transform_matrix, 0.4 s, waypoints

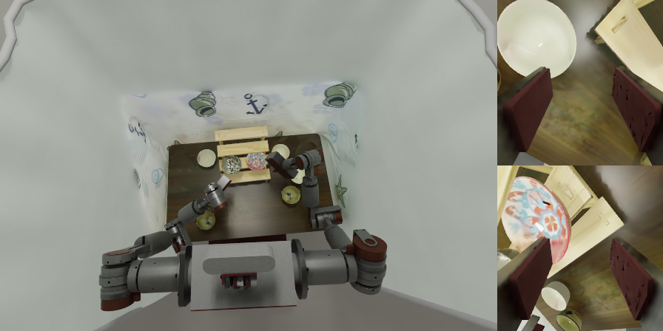R 464 -156 217, 24 33 -91, -59 -69 -41, 42. L 362 119 169, 19 -2 -98, 73 -67 15, 42. Camera 74 -34 1425, 32 0 -95, -4 -100 -1
right matrix: 0.767 -0.594 0.244 0.464 -0.642 -0.694 0.326 -0.156 -0.025 -0.407 -0.913 0.217; gripper: 0.042
left matrix: 0.656 0.730 0.189 0.362 0.746 -0.665 -0.020 0.119 0.111 0.154 -0.982 0.169; gripper: 0.042

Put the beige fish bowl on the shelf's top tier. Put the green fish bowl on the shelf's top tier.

right matrix: 0.769 -0.595 0.234 0.464 -0.638 -0.697 0.327 -0.154 -0.031 -0.401 -0.916 0.215
left matrix: 0.926 0.372 -0.066 0.250 0.377 -0.906 0.194 0.163 0.013 -0.204 -0.979 0.101
